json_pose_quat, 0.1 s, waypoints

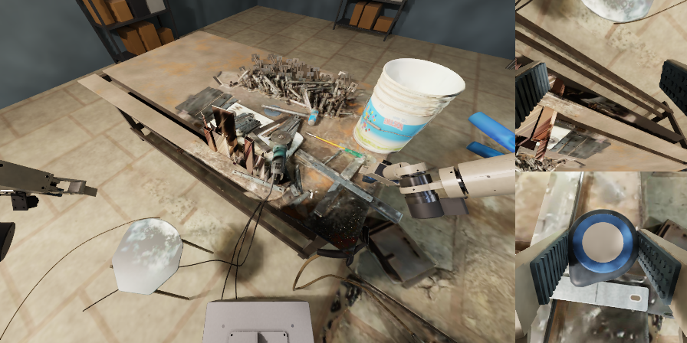R 675 -458 102, 46 -32 -83, -57 -82 0, 46. L 509 458 294, 28 1 -96, -1 100 1, 76. Base. Head 0 56. Camera 300 -2 697, 56 0 -83, 0 -100 0
{"right": {"position": [0.675, -0.458, 0.102], "rotation": [0.087, 0.913, -0.284, 0.280], "gripper": 0.046}, "left": {"position": [0.509, 0.458, 0.294], "rotation": [0.143, -0.003, 0.990, 0.005], "gripper": 0.076}, "base": [0.000, 0.000, 0.000], "head": [-0.001, 0.975]}

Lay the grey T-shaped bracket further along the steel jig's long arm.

{"right": {"rotation": [0.086, 0.914, -0.280, 0.280], "gripper": 0.000}, "head": [0.000, 0.974]}
